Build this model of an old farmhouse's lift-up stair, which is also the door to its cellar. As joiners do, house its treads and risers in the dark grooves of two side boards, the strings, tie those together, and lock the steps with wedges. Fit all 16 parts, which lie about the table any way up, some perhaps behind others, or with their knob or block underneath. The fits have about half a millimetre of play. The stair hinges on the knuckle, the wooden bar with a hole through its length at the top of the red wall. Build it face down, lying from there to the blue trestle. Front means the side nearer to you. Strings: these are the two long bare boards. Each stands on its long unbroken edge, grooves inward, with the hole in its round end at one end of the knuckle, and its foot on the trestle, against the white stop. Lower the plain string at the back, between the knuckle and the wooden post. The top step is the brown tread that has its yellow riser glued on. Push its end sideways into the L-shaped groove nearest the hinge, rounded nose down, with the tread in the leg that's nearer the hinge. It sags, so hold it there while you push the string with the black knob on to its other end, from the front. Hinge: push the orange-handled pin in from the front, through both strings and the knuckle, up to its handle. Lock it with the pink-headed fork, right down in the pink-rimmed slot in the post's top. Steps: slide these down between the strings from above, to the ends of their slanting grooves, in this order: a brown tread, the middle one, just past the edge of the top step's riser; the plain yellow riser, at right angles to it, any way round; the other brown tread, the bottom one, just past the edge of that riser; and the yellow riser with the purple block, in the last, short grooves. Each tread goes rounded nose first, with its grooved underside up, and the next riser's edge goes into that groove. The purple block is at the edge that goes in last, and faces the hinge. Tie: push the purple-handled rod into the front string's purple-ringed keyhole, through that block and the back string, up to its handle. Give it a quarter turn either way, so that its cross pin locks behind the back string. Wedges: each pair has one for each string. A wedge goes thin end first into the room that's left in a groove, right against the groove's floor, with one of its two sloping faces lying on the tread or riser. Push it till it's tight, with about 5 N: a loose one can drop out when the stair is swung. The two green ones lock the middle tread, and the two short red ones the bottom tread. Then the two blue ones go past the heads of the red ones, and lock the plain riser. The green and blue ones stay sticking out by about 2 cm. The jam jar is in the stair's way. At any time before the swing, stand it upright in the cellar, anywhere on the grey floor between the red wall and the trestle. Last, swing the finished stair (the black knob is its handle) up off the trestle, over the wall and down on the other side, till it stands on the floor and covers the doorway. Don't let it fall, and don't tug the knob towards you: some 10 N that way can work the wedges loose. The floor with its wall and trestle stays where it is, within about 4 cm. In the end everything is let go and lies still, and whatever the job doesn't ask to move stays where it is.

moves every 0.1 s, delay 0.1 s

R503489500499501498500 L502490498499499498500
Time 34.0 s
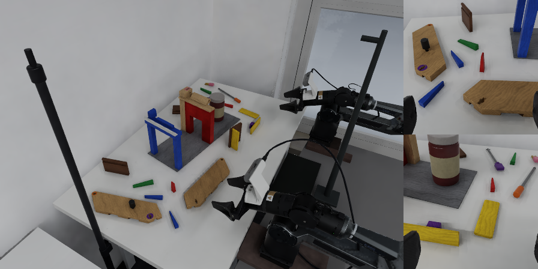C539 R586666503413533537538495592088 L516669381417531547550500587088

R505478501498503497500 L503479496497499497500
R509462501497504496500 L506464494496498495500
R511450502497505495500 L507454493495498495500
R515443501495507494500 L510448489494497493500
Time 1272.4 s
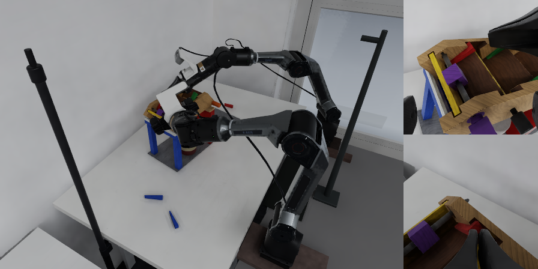C539 R471633461417553483486510599000 L478634431470535588585469542088

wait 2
R498499501
R497499502501500501500
R496500502
R495500502502500501500
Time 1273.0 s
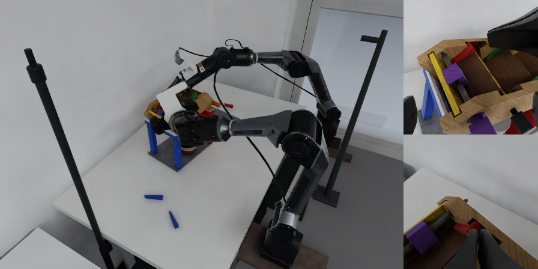C539 R470634461417553483487510599000 L478634431470535588585469542088

R496498502
R497497501
R499497501
R499497501
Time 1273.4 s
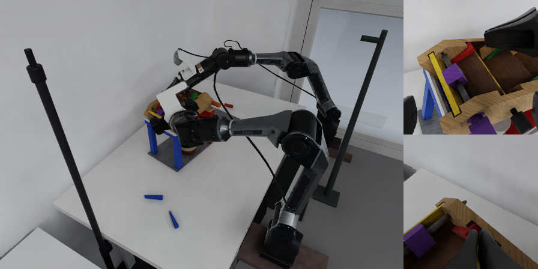C539 R469634461416552483487510599000 L478634431470535588585469542088

R499498501
R500498501
R500498501
R500498501
R500498502
R500498501
R500498501
R500498501
R500498501
R500498501
R500498501
R500498501
hold
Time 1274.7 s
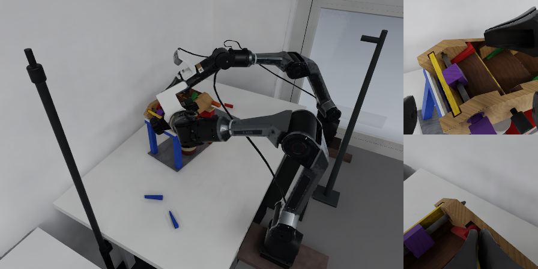C539 R469634461416552484487509599000 L478634431470535588585469542088

hold
hold
hold
hold
hold
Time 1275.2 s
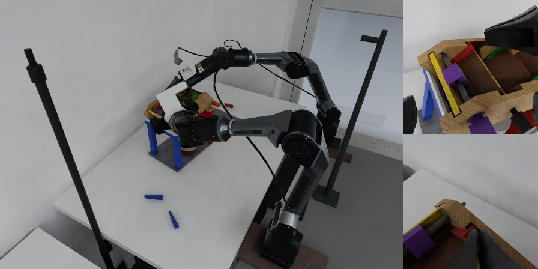C539 R469633461416552484486509599000 L478634431470535588585469542088

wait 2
R499502499
R498503497
R497505496
R496507495
R496508494
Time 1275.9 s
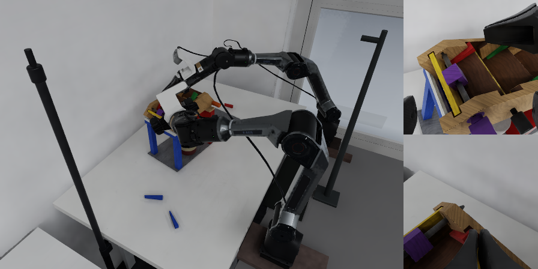C539 R469633462416551484486508599000 L478634431470535588585469542088

R496508493
R496507492
R496507491
R496507490
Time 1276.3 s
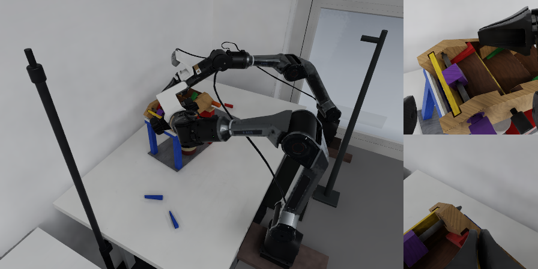C539 R467635462416552485487508599000 L478634431470535588585469542088

R496506491
R498505491
R500503492
R501502493
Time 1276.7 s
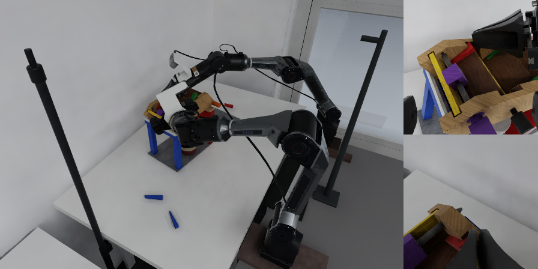C539 R465636461416552485487508599000 L478634431470535588585469542088

R501501493
R501501493
R501501495
R501501496
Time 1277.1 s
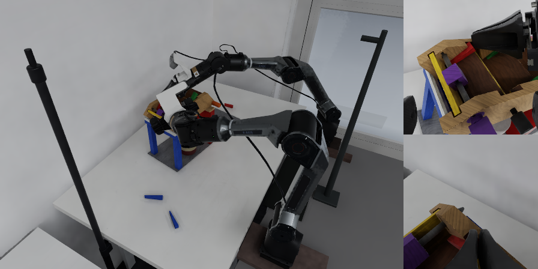C539 R465636460416552485487508599000 L478634431470535588585469542088

R501501496
R501501496
R501501495
R500501496
R500501498
R500501498
R500501498
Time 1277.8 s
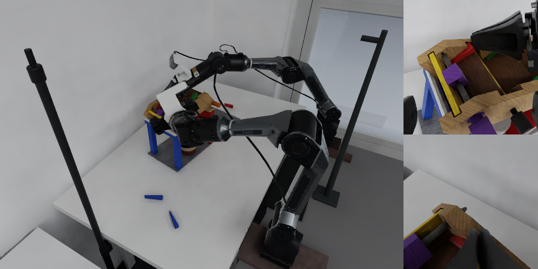C539 R466636460416552485487508599000 L478634431470535588585469542088

R500501498
R500501498
R500501498
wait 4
R500504498
R500506497500500499500
R500509496500499498500
R500512496
R500511496
R500514495500499497500
R500517494500499496500
R500516494500499496500
R500516495500499496500
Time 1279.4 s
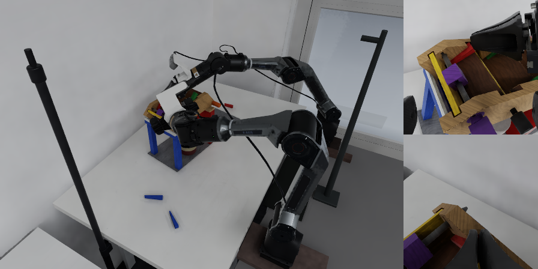C539 R465637460416552485487508599000 L478634431470535588585469542088

R500516495500499496500
R500516495500499496500
R500515495500499497500
R500516495500499497500
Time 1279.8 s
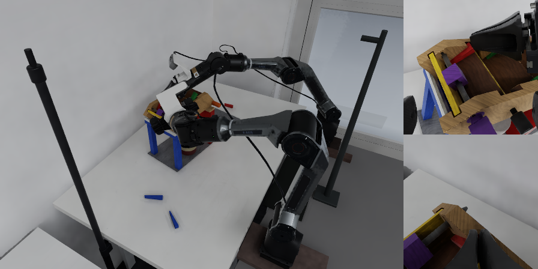C539 R465637460416552485487508599000 L478634431470535588585469542088

R500516495500499497500
R500516495500499497500
R500516495500499497500
R500516495500499497500
R500515495500499497500
R500514495500499497500
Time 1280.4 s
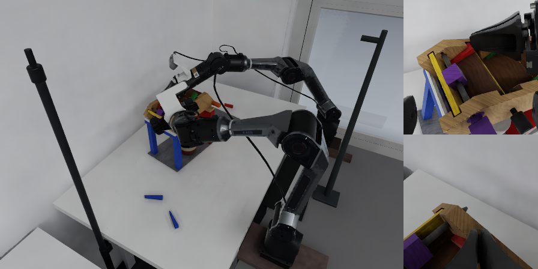C539 R465637460416552485487508599000 L478634431470535588585469542088

R500514496500499497500
R501514496500499497500
R501514496500499497500
R500514495500499497500
R500514496501499496500
R501514496501499496500
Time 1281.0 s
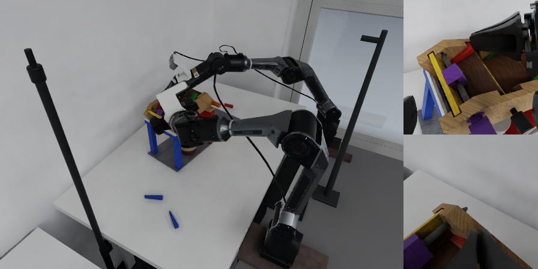C539 R465637460416552485487508599000 L478634431470535588585469542088

R501514496500499496500
R500514495500499497500
R500516494500499496500
R500518493500499496500
R500518493500499496500
R500518494500499496500
R500517494500499496500
R500517493500499496500
R500518493500499496500
R500518494500499496500
R500518493500499496500
R500518493500499496500
R500518494500499496500
R500517493500499496500
R500518493500499496500
R500518494500499496500
R500518493500499496500
R500513495500499497500
R500509497500499498500
R500505498500500499500
R500501500
hold
R500502499
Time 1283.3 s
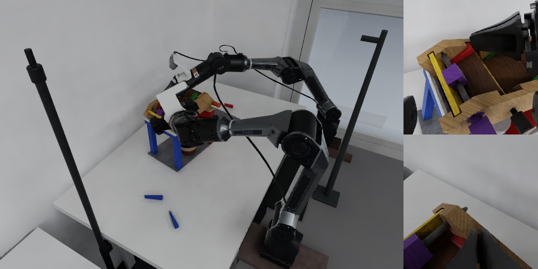C539 R465637460416552485487508599000 L478634431470535588585469542088

R500502499
R500502499
R500502499
R500502499
R500502499
R500503499
R500502499
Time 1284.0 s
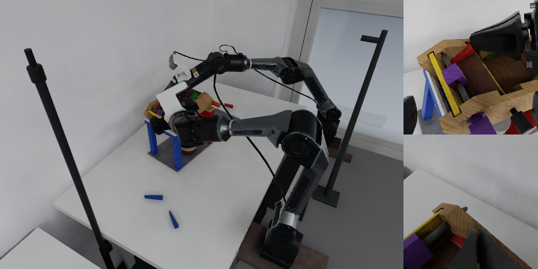C539 R465637460416552485487508599000 L478634431470535588585469542088

R500502499
R500502499
R500502499
R500502499
R505496505
R510490512
R514485518
R517479521
R513476521
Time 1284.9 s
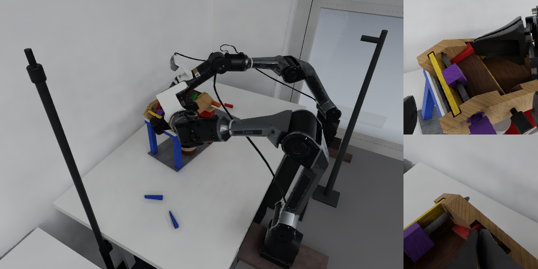C539 R468638460419556483485508599000 L478634431470535588585469542088

R508475518500502504500
R504478513500502505500
R503481511500501504500
R502480511500501505500
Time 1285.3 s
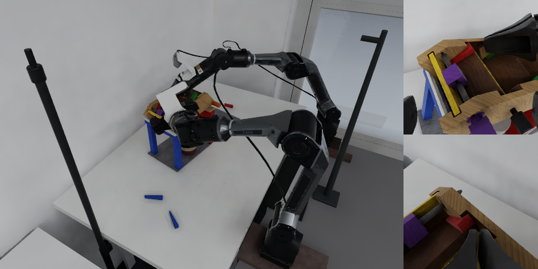C539 R470637462419556483486508599000 L478634431470535588585469542088

R501479511500501505500
R501479511500502505500
R501478511499502505500
R501478511499502505500
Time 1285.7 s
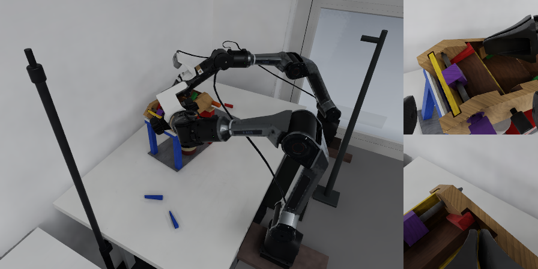C539 R470637462419557483485508599000 L478634431470535588585469542088

R501478511499502505500
R501478511499502505500
R501478511499502505500
R501478511499502505500
R501478511499502505500
R501478511499502505500
R500481510499502505500
R500486507500501504500
R500493503
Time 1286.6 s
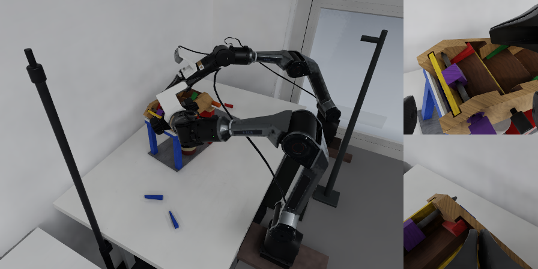C539 R470632465417553484487508599000 L478634431470535588585469542088

R500499500
hold
hold
hold
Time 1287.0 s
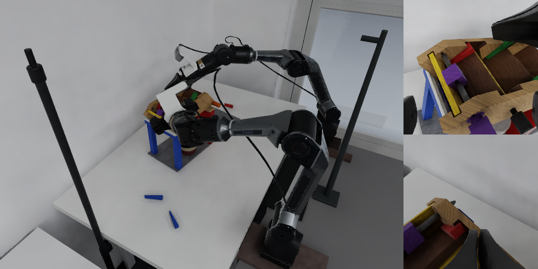C539 R470632465417553484487508599000 L478634431470535588585469542088

hold
hold
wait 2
R500497495504498501500 L498489496501499503500
R500496490508497502500 L495477492502497505500
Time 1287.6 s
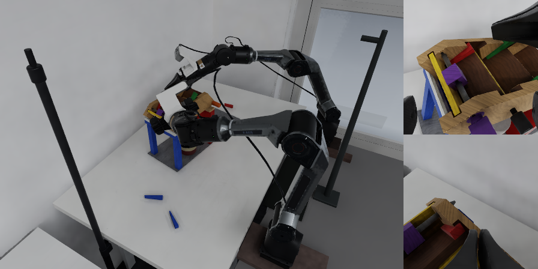C539 R470632465416553484486507599000 L478633431469535588585469542088

R501494484513495503500 L494465487503496507500
R502492479516494504500 L494457485503495509500
R502493482514494503500 L496466488502496507500
R502498484514495502500 L497466487502496507500
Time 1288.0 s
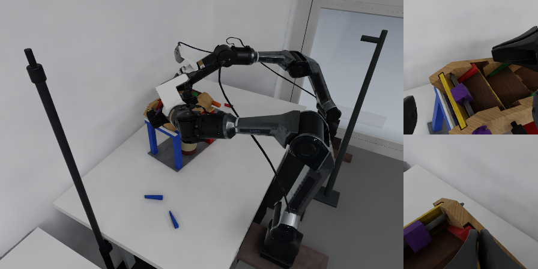C539 R471630460415552486480494598000 L476622427462529588586475545088

R503502484515495501500 L497464485502496507500
R503505486516496500500 L497463484502495508500
R503509487517497498500 L501461484502495508500
R504513488517498497500 L504460484501494507500
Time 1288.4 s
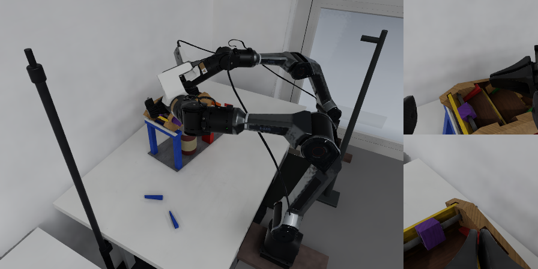C539 R472630456415551489476482595000 L476612424458524587586480547088

R504516490516498496500 L505463485501494506500
R503519492515499496500 L513472490498494502500
R503521493515500495500 L519481494495494498500
R502518496512500496500 L512490496495494497500
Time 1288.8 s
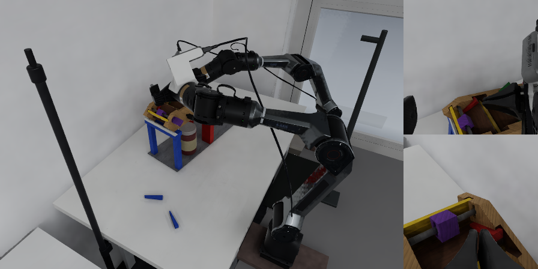C539 R473632452416554493472468591000 L481601420454522586585484550088

R501514499508501496500 L509501500494495495500
R500510501505501497500 L505510503494495494500
R499509502503502498500 L504512504494494494500
R499509502503502498500 L500509503495494496500
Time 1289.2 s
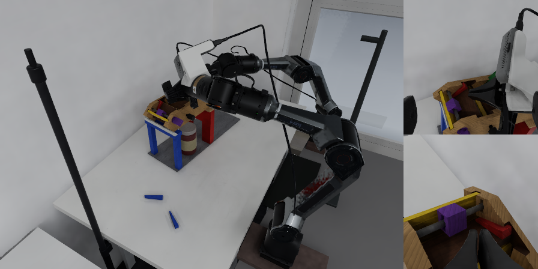C539 R474634451417555496471463588000 L489602421456533583584482552088

R499508502503501498500 L497507501496493497500
R499508502503501498500 L494505500497493498500
R499509502503501498500 L493503499498493499500
R499509501503501498500 L492502499498493500500
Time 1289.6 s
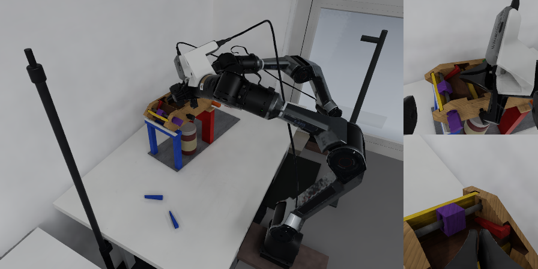C539 R474634451417555496471463588000 L493604421457540581582480554088

R499509501503501498500 L492502499498493500500
R499508501503501498500 L492502500497493501500
R499508502503501498500 L490500500498493502500
R499508502503501498500 L488497500500494503500
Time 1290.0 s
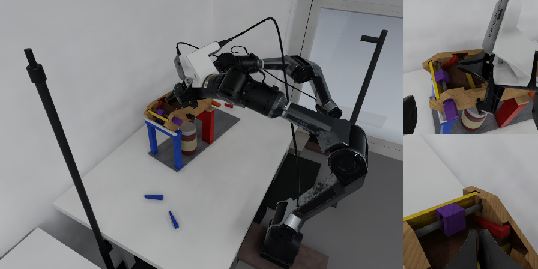C539 R474634451417555496471463588000 L495607421457545578580479556088

R500508501503501498500 L485495499501494504500
R500508501503501498500 L484493499502495505500
R500508501503501498500 L484494500502495505500
R499508502503501498500 L484494500501495505500
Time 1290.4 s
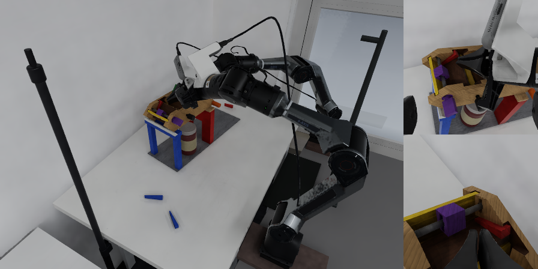C539 R474634451417555496471463588000 L496607421457546577579479557088

R499508502503501498500 L484494499502495505500
R500508502502501498500 L484494500502495505500
R500506501 L484494500501495505500
R500506501 L484494499501495505500
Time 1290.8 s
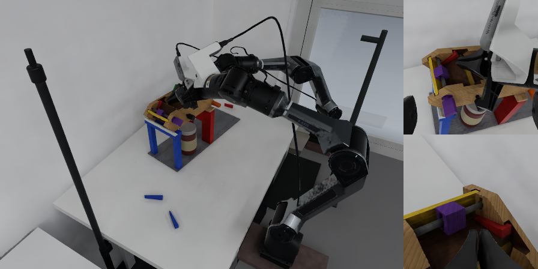C539 R474635451417556496471462588000 L496607421457546577579479557088

R500506501 L484494500501495505500
R500506501 L484494500502495505500
R500506501 L484494500502495505500
R500505501 L484494500501495505500
R500505501 L484494500502495505500
R500504501 L484494500502495505500
R500502501 L483494500501495505500
L483494500502495505500
